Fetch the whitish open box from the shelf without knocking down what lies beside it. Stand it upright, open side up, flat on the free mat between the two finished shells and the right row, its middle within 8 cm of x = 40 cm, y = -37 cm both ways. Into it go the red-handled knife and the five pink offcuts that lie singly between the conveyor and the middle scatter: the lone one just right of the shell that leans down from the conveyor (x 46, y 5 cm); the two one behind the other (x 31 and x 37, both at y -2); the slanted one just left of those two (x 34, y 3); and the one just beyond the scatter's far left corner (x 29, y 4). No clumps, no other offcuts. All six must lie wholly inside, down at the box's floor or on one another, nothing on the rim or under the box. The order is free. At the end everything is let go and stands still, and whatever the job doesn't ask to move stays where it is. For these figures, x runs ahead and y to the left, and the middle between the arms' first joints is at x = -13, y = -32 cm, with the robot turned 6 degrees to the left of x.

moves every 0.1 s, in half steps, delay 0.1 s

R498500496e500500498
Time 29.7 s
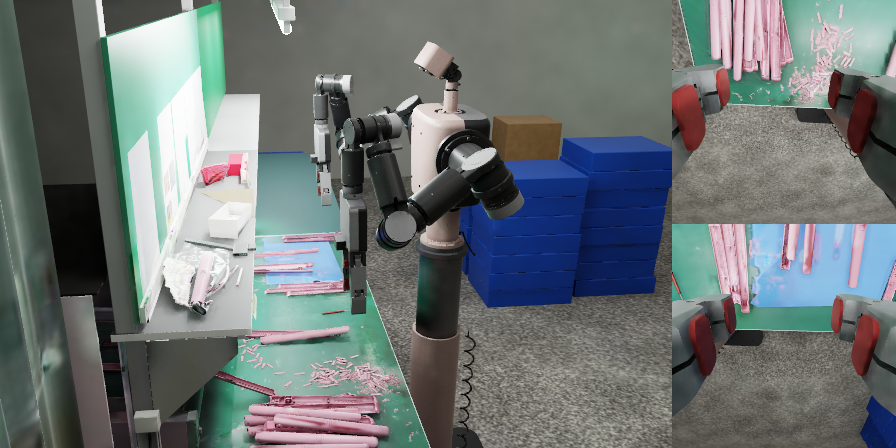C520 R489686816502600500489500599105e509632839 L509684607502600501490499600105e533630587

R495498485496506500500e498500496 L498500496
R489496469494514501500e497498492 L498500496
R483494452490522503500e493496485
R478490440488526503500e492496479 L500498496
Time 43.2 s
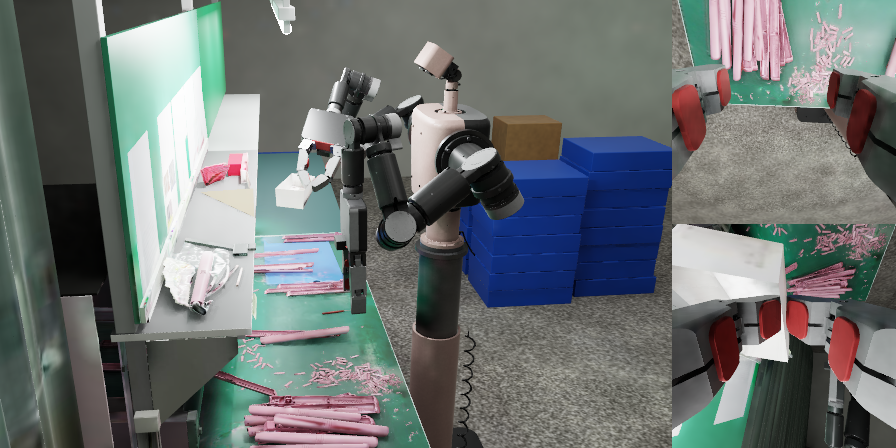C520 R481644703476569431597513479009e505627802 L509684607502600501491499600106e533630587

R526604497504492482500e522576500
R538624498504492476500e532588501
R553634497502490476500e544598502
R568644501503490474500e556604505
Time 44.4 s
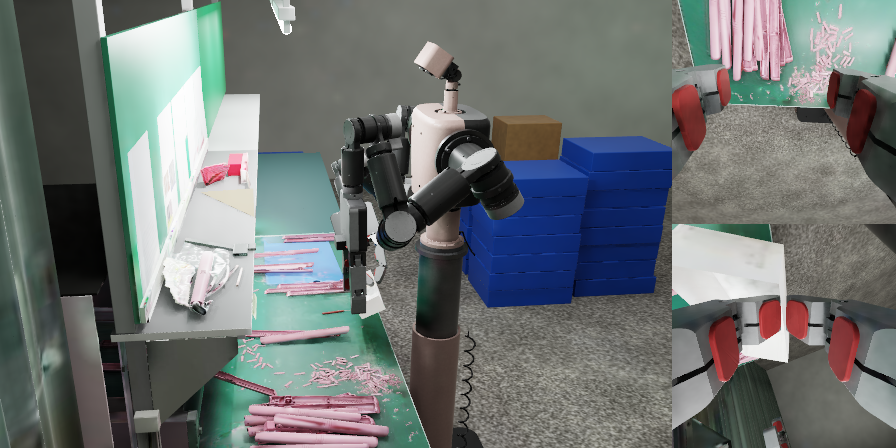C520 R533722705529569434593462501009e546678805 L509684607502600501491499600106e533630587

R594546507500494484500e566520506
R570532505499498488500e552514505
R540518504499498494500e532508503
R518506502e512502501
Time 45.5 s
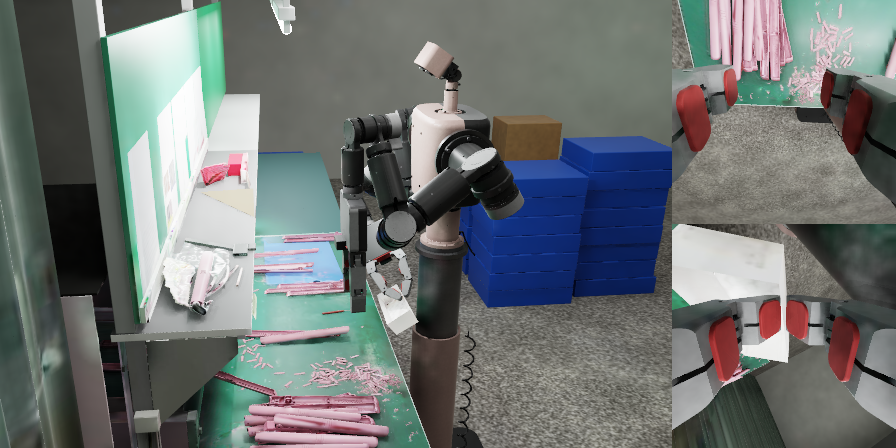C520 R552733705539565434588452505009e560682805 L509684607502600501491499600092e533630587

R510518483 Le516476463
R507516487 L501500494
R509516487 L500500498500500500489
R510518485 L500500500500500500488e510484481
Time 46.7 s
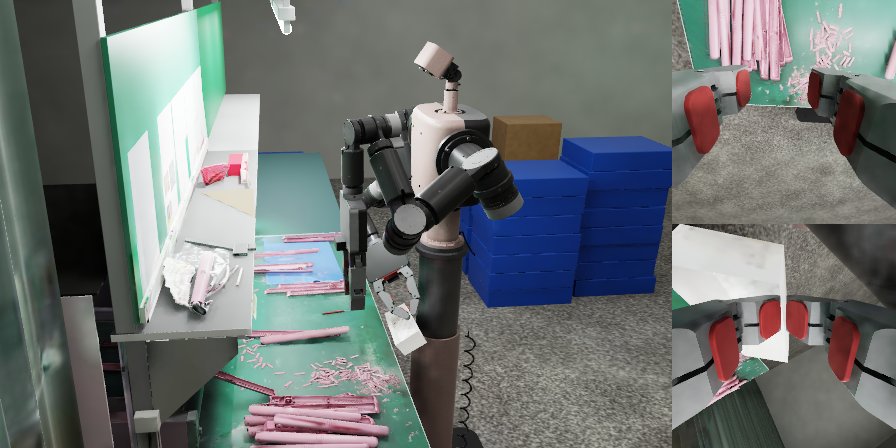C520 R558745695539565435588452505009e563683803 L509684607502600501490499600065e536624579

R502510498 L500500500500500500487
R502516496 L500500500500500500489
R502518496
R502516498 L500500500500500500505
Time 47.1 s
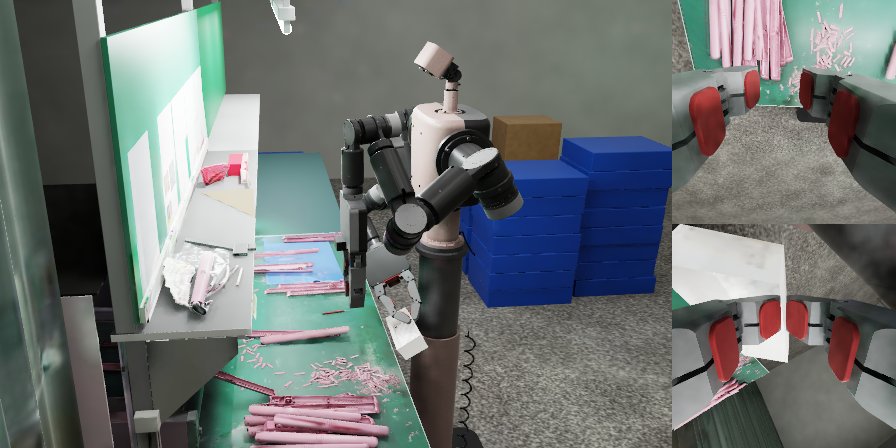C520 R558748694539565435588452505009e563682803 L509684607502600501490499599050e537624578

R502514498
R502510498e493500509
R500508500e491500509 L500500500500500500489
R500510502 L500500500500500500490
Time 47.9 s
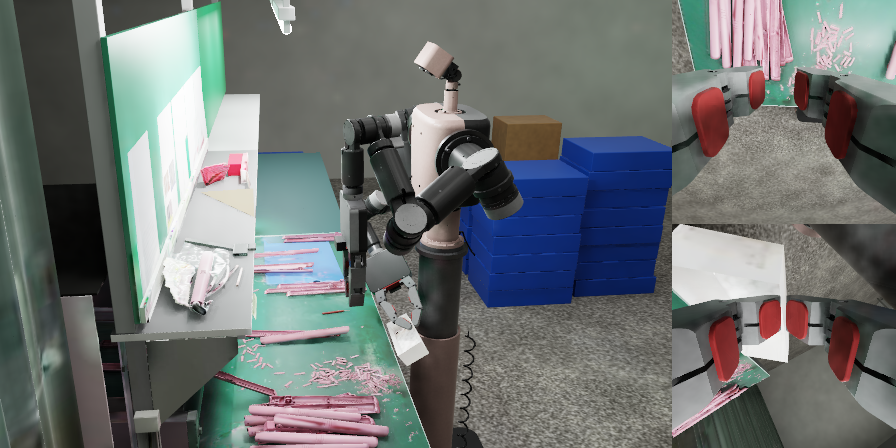C520 R559752694539565435588452505009e562682803 L509684607502600501490499599036e537624578

R500506500
R502506500
R500506500 L500500500500500500506
R500506500
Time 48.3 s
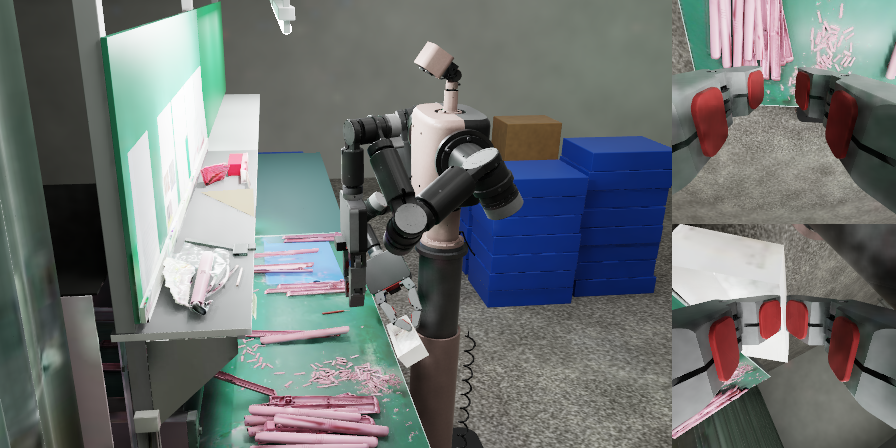C520 R559754694539565435588452505009e562682803 L509684607502600501490499600039e537624578

R500504500
R500504502
R500504500 L500500500500500500492
R498504500 L500500500500500500488
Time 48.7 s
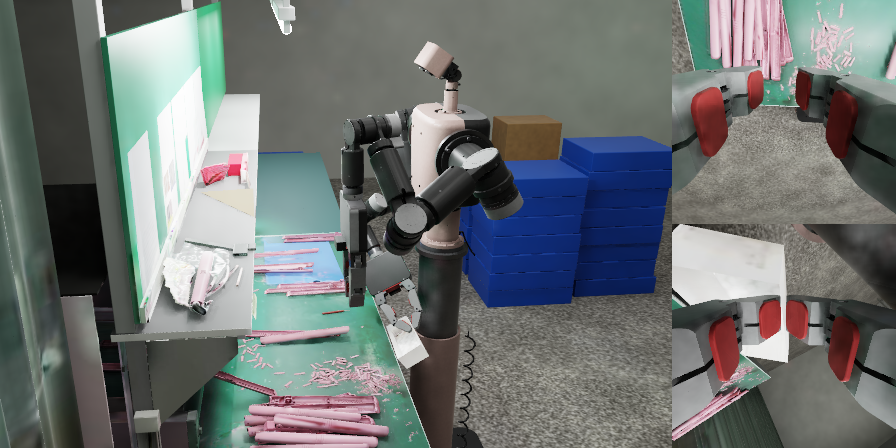C520 R559755694539565435588452505009e562682803 L509684607502600501490499600033e537624578

R498504500
R498504500
R498504500
R498504500
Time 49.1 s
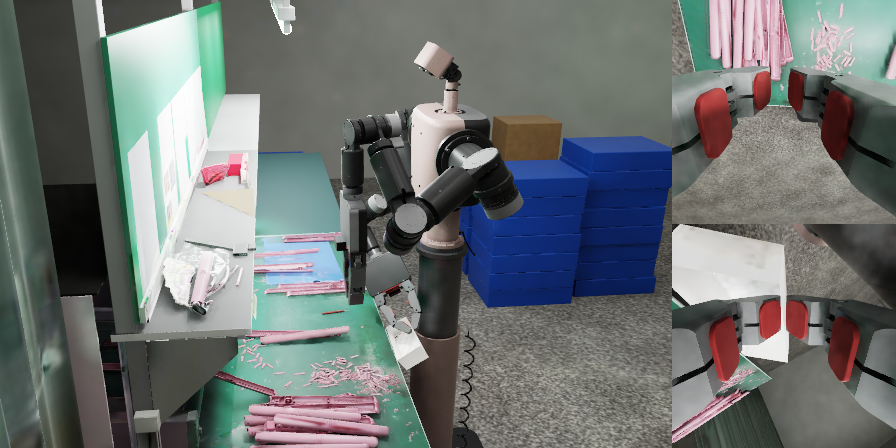C520 R559756694539565435588452505009e561682803 L509684607502600501490499600024e537624578

R498504502
Re493500509
hold
hold
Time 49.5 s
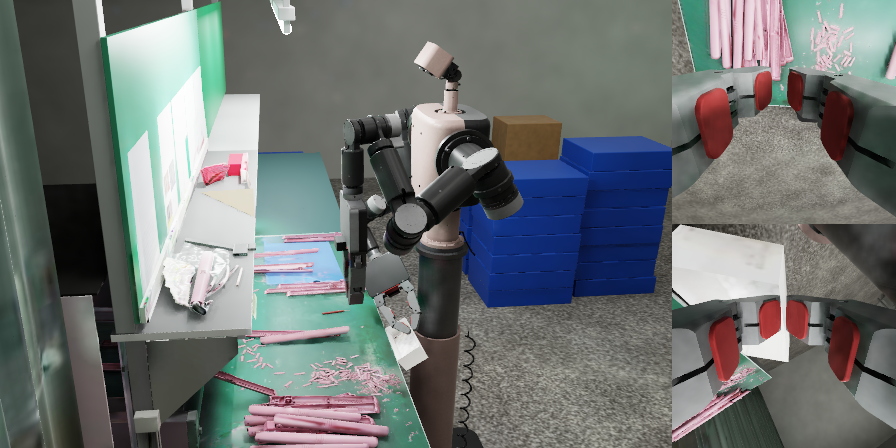C520 R558756694539565434588452505009e561682804 L509684607502600501490499600024e537624578

hold
hold
hold
hold
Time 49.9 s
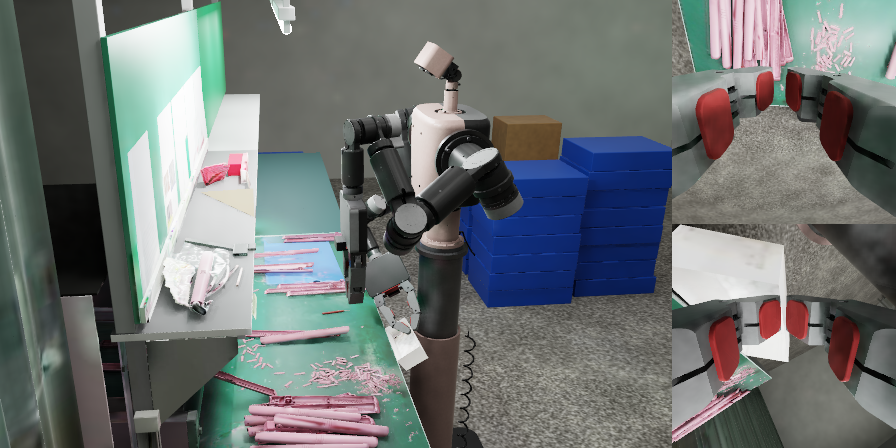C520 R558756694539565435588452505009e560682804 L509684607502600501490499600021e537624578

hold
hold
hold
hold
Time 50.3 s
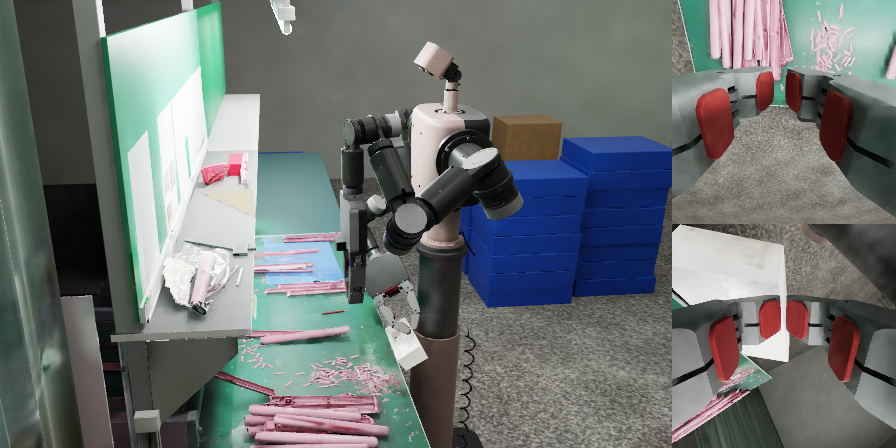C520 R558756694539565435588452505009e560682804 L509684607502600501490499600021e537624578

hold
hold
hold
hold
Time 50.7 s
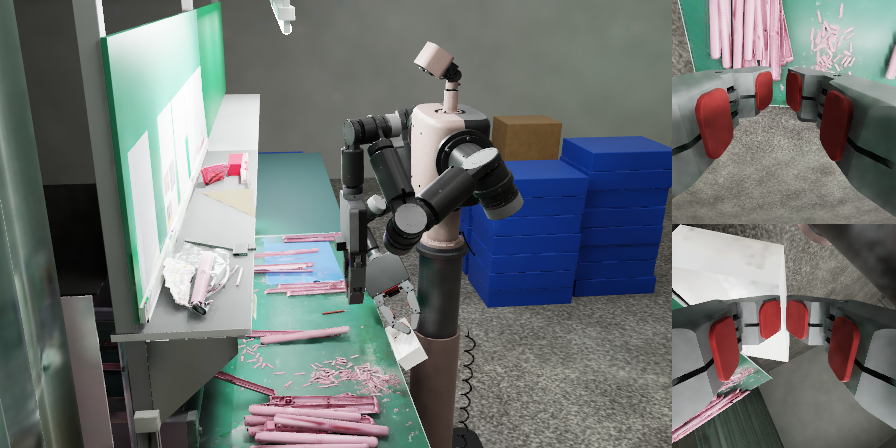C520 R558756694539565435588452505009e560682804 L509684607502600501490499600022e537624578

hold
hold
hold
hold
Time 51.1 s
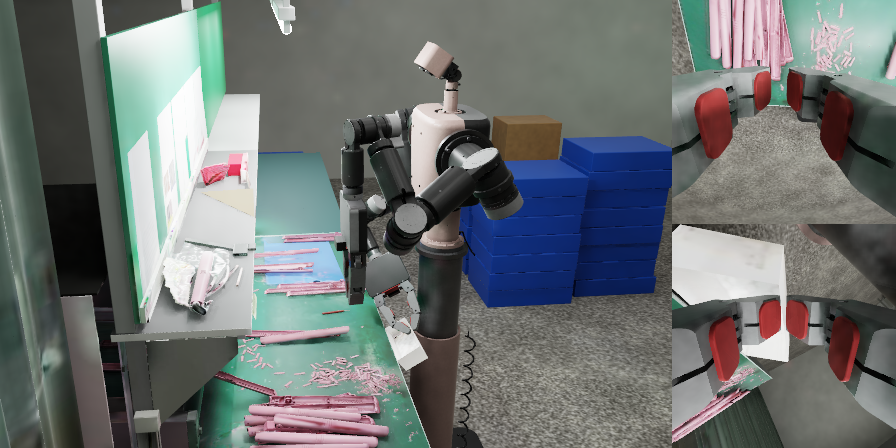C520 R558756694539565435588452505009e560682804 L509684607502600501490499600023e537624578

hold
hold
hold
hold
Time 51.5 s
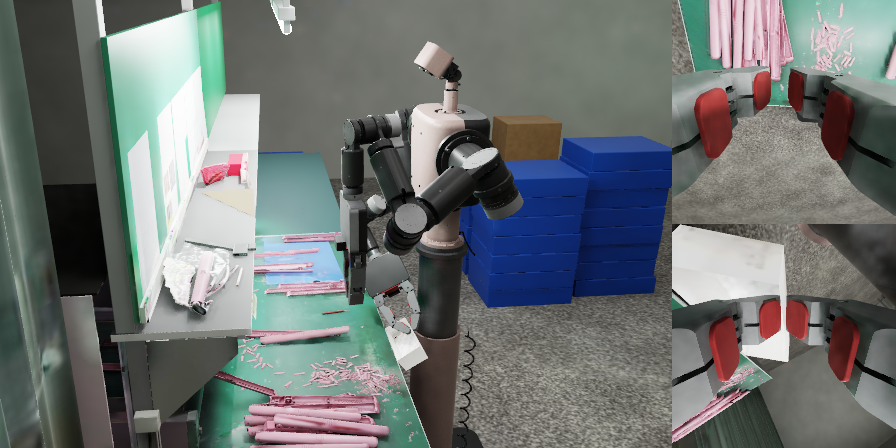C520 R558756694539565435588452505009e560682804 L509684607502600501490499600023e537624578

hold
hold
hold
hold
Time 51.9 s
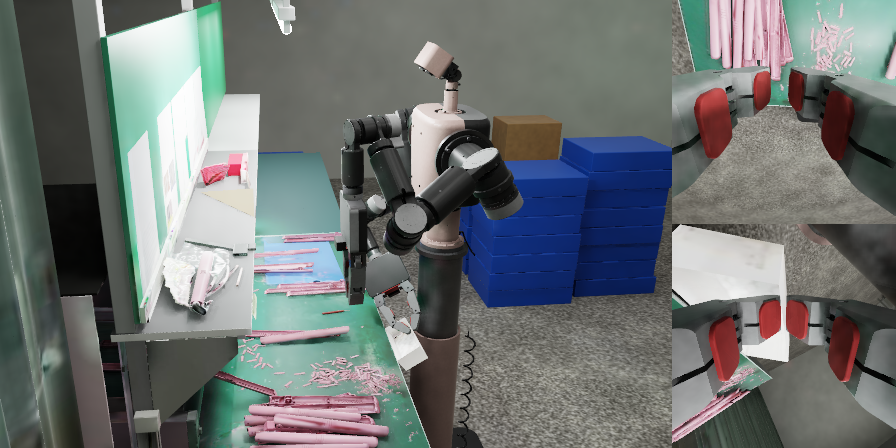C520 R558756694539565435588452505009e560682804 L509684607502600501490499600024e537624578

hold
hold
hold
hold
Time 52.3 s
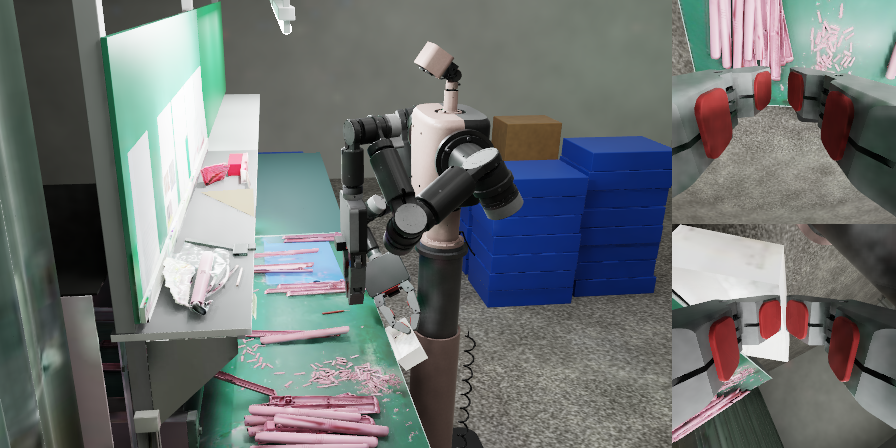C520 R558756694539565435588452505009e560682804 L509684607502600501490499600024e537624578

hold
hold
hold
hold
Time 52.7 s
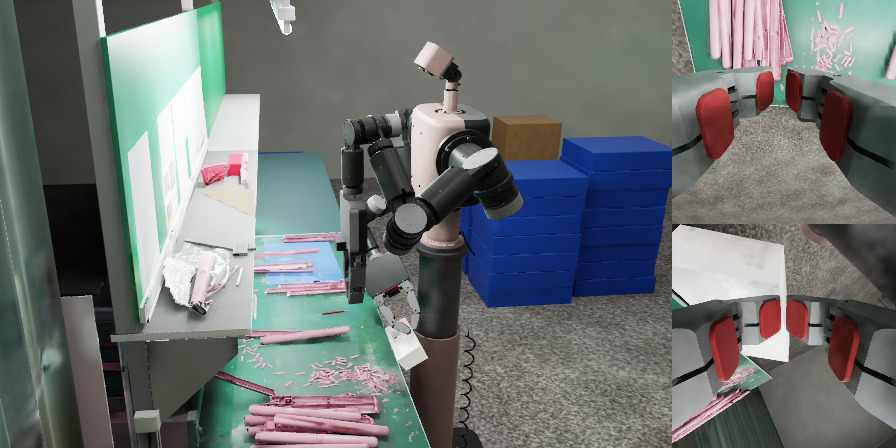C520 R558756694539565435588452505009e560682804 L509684607502600501490499600022e537624578

hold
hold
hold
hold
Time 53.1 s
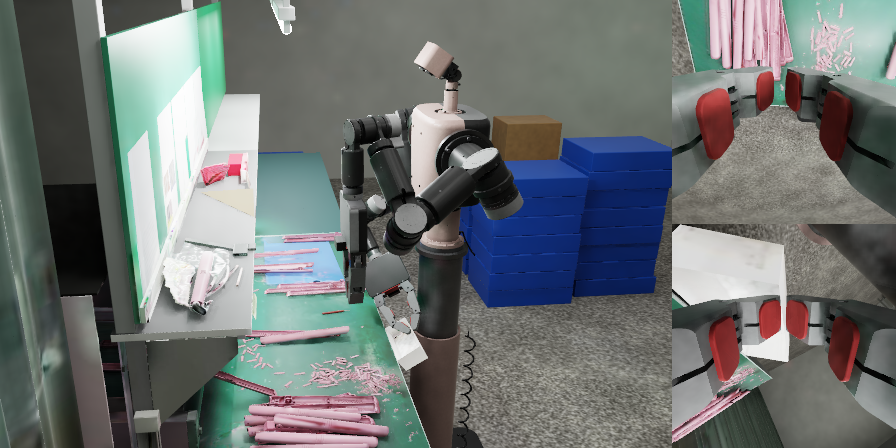C520 R558756694539565435588452505009e560682804 L509684607502600501490499600021e537624578

hold
hold
hold
hold
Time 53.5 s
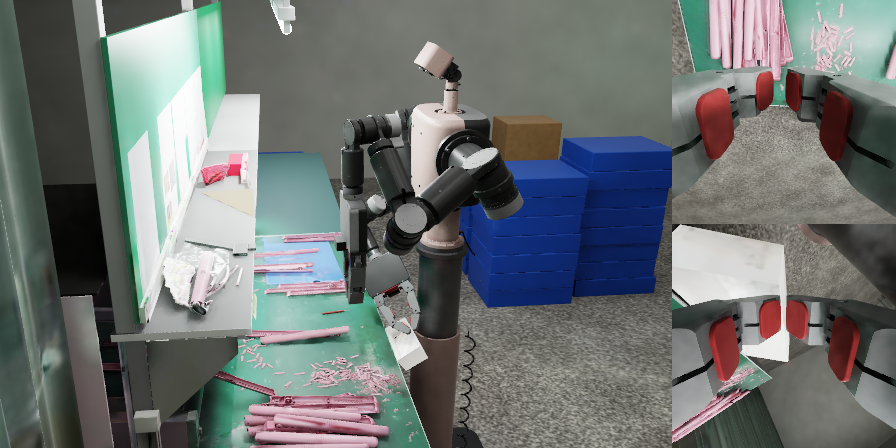C520 R558756694539565435588452505009e560682804 L509684607502600501490499600021e537624578

hold
hold
hold
hold
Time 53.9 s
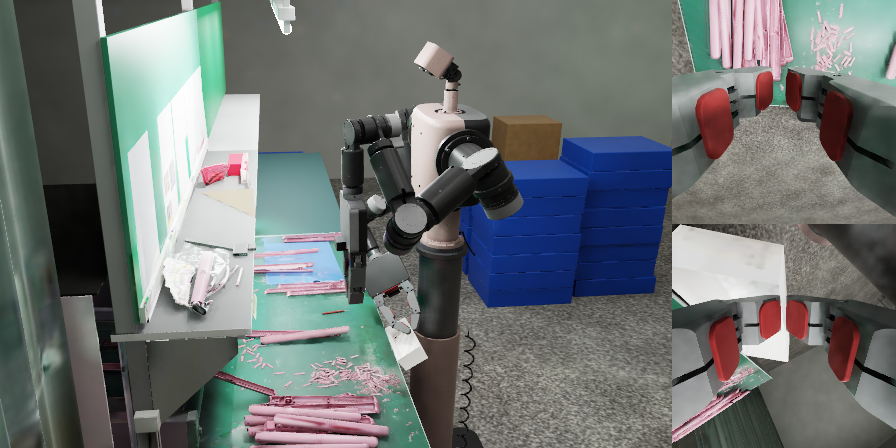C520 R558756694539565435588452505009e560682804 L509684607502600501490499600021e537624578

hold
hold
hold
hold
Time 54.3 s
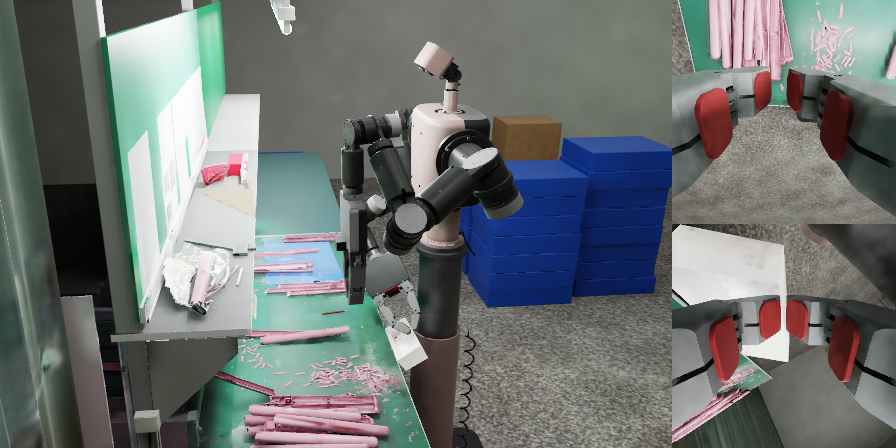C520 R558756694539565435588452505009e560682804 L509684607502600501490499600022e537624578

hold
hold
hold
hold
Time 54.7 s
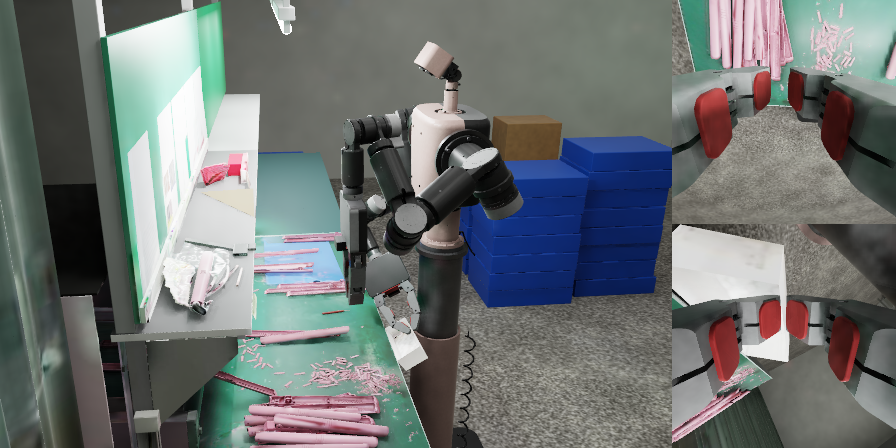C520 R558756694539565435588452505009e560682804 L509684607502600501490499600023e537624578

hold
hold
hold
hold
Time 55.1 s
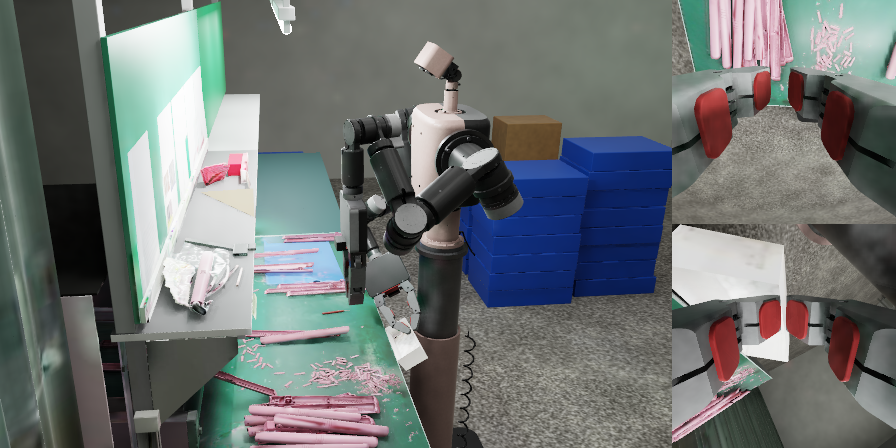C520 R558756694539565435588452505009e560682804 L509684607502600501490499600024e537624578

hold
hold
hold
hold
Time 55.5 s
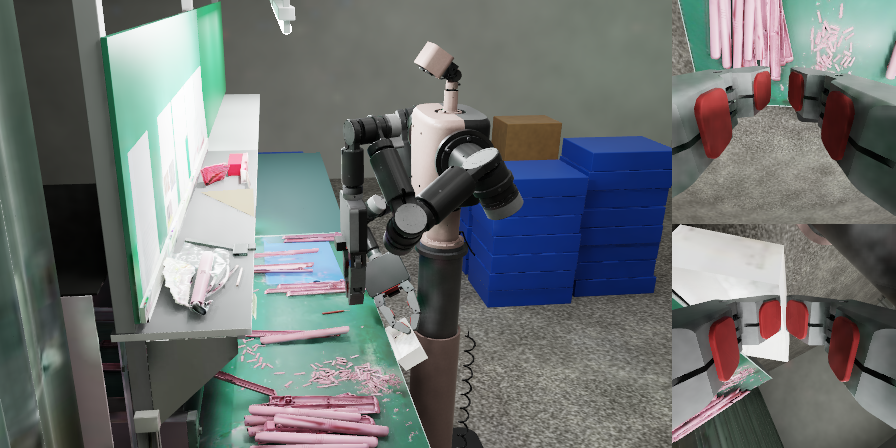C520 R558756694539565435588452505009e560682804 L509684607502600501490499600024e537624578

hold
hold
hold
hold
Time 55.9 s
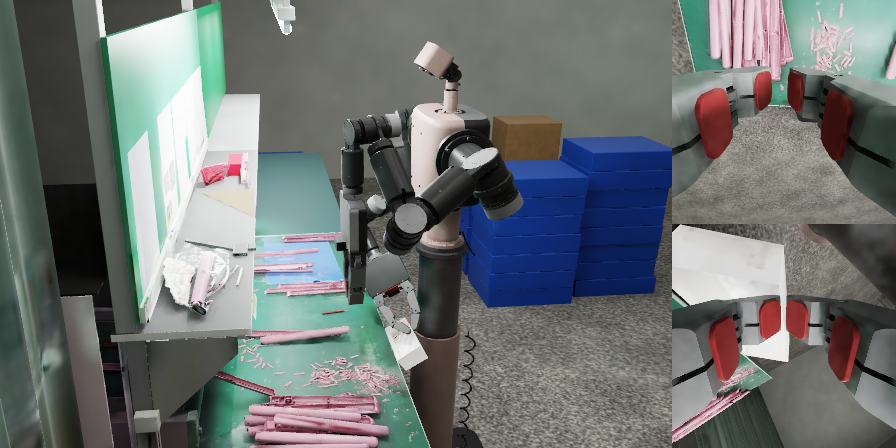C520 R558756694539565435588452505009e560682804 L509684607502600501490499600024e537624578

hold
hold
hold
hold
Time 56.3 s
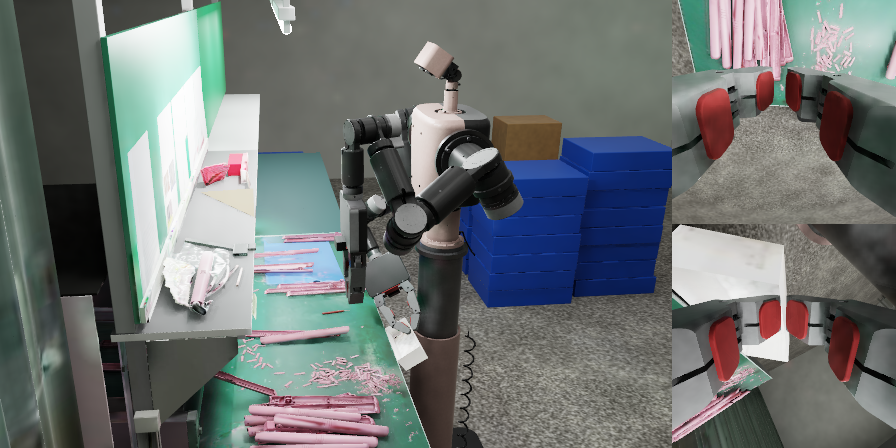C520 R558756694539565435588452505009e560682804 L509684607502600501490499600022e537624578

hold
hold
hold
hold
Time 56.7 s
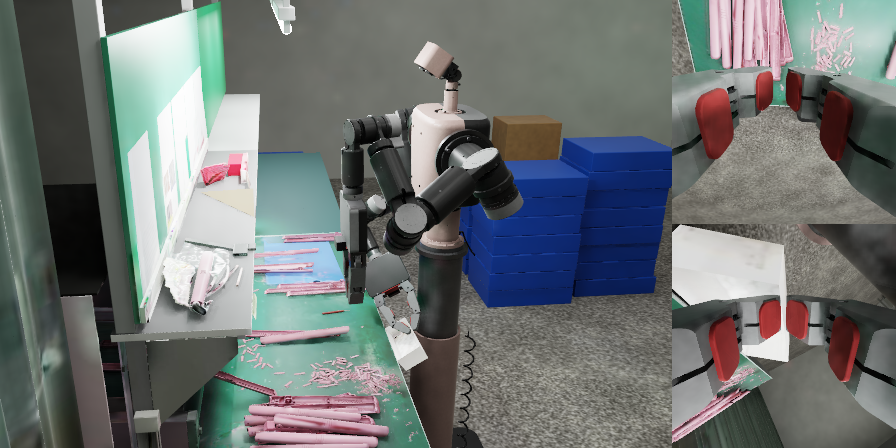C520 R558756694539565435588452505009e560682804 L509684607502600501490499600021e537624578

hold
hold
hold
hold
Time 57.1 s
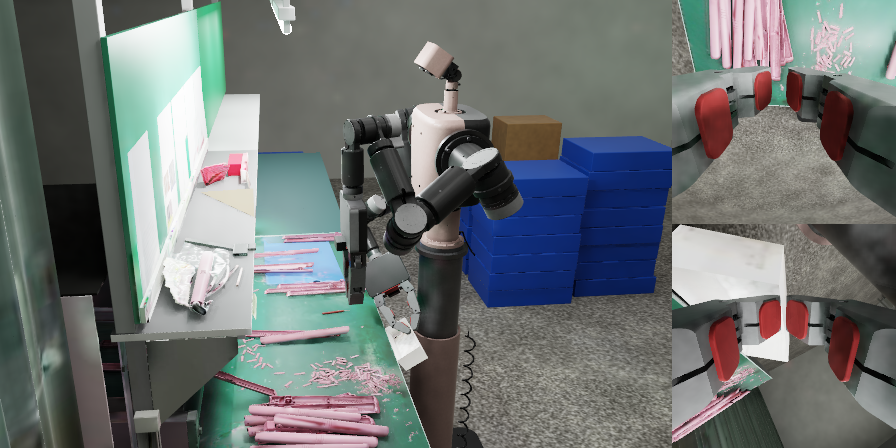C520 R558756694539565435588452505009e560682804 L509684607502600501490499600023e537624578

hold
hold
hold
hold
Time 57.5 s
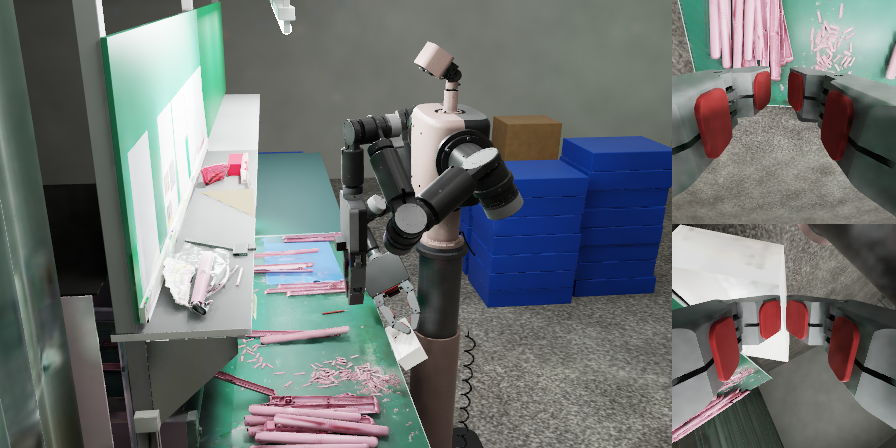C520 R558756694539565435588452505009e560682804 L509684607502600501490499600023e537624578

hold
hold
hold
hold
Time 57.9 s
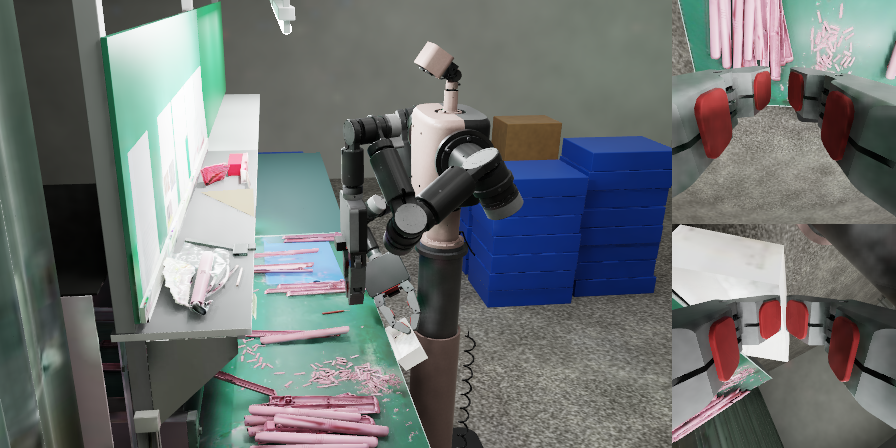C520 R558756694539565435588452505009e560682804 L509684607502600501490499600024e537624578

hold
hold
hold
hold
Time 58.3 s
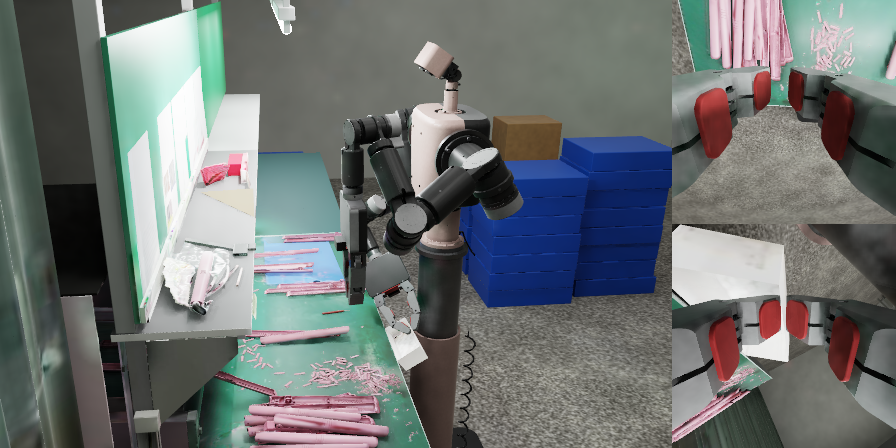C520 R558756694539565435588452505009e560682804 L509684607502600501490499600024e537624578

hold
hold
hold
hold
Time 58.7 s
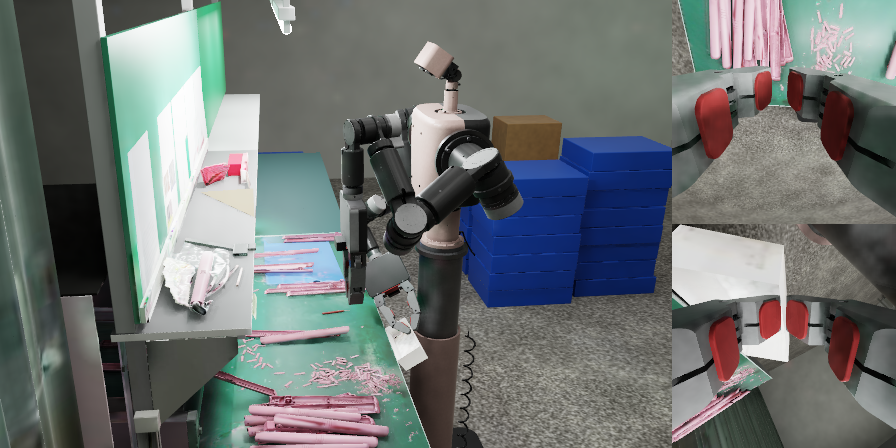C520 R558756694539565435588452505009e560682804 L509684607502600501490499600024e537624578

hold
hold
hold
hold
